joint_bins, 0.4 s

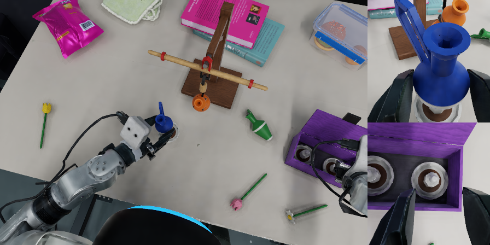R joints -25 -75 0 1 93 68 -31, 304 -336 99, 54 -20 -82, -15 -98 14, 35. L joints -3 49 -11 -42 -49 28 9, 292 92 113, 83 -49 -27, -50 -87 2, 42. Camera 88 -9 693, 36 9 -93, 25 -97 0

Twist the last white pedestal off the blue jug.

193 128 72 82 101 112 171 144 156 114 101 125 177 79 109 85
